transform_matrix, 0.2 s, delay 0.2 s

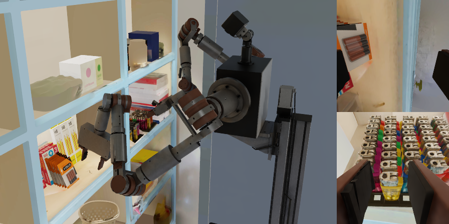R 500 -210 95, 82 9 -57, 11 -99 0, 29. L 459 439 120, 31 -2 -95, -95 3 -31, 72. Camera -332 1594 830, 35 -87 -34, -93 -37 0
right matrix: 0.569 0.107 0.815 0.500 0.064 -0.994 0.086 -0.210 0.820 0.003 -0.573 0.095; gripper: 0.029
left matrix: -0.041 -0.951 0.306 0.459 -0.999 0.035 -0.024 0.439 0.012 -0.306 -0.952 0.120; gripper: 0.072

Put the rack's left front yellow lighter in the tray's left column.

right matrix: 0.567 0.106 0.817 0.502 0.061 -0.994 0.086 -0.209 0.821 0.001 -0.571 0.096; gripper: 0.015
left matrix: -0.040 -0.951 0.306 0.459 -0.999 0.035 -0.023 0.440 0.012 -0.306 -0.952 0.121
